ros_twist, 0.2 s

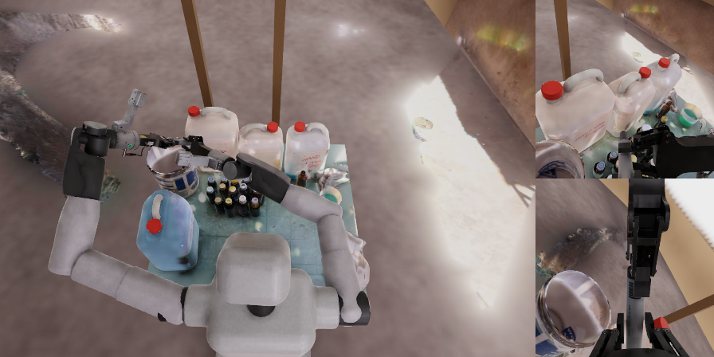R 555 290 433, 60 77 -22, 62 -27 73, 24. L 530 325 471, 50 -58 -64, -60 -77 22, 19. Camera -166 -13 1310, 55 0 -84, 2 -100 1

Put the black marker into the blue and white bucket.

right_twist: {linear: {x: 0.000, y: 0.000, z: 0.000}, angular: {x: 0.00, y: 0.03, z: 0.00}}
right_gripper: {position: 0.050}
left_twist: {linear: {x: 0.000, y: 0.000, z: 0.000}, angular: {x: 0.01, y: -0.01, z: -0.01}}
left_gripper: {position: 0.000}
